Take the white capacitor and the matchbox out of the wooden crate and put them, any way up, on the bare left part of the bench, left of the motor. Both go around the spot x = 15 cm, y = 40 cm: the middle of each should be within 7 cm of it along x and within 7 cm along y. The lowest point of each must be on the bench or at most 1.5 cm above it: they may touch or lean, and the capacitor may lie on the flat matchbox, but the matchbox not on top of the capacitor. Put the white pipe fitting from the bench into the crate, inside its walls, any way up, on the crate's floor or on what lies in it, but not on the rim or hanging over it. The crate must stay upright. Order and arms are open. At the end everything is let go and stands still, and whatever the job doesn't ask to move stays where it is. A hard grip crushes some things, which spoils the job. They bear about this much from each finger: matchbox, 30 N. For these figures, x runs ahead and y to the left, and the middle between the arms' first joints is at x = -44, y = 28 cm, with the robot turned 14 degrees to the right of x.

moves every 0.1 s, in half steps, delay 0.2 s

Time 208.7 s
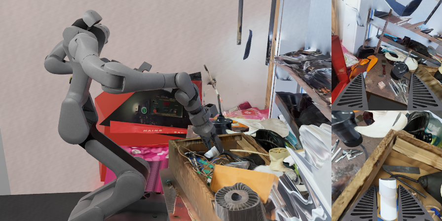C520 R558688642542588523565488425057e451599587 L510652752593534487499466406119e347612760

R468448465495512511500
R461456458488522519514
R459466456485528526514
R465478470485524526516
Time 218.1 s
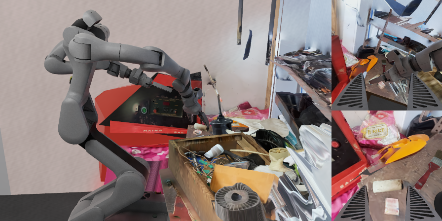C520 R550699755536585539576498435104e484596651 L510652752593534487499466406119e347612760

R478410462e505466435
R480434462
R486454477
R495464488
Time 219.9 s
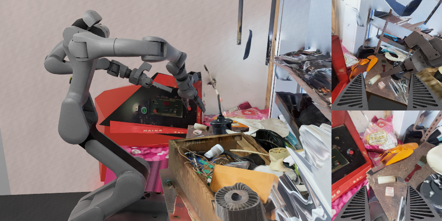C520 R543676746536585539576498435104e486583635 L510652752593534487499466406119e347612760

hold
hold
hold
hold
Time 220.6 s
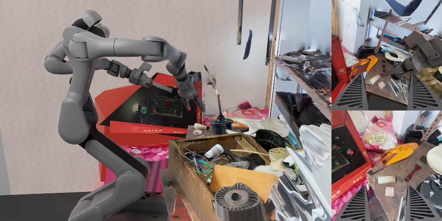C520 R543676746536585539576498435104e486583636 L510652752593534487499466406119e347612760

done
